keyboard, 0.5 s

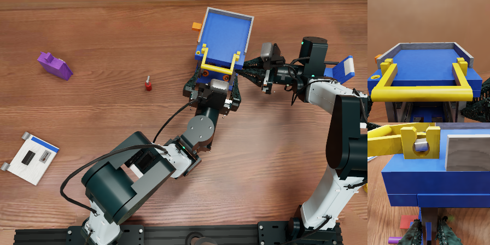R 157 757 416, -96 17 24, 24 0 97, 12. L 84 705 370, 25 -8 96, 97 3 -25, 89. Camera 899, 0 95 33, 100 0 0

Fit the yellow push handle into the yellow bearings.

R> x10 L> a4 s15 k4 j1
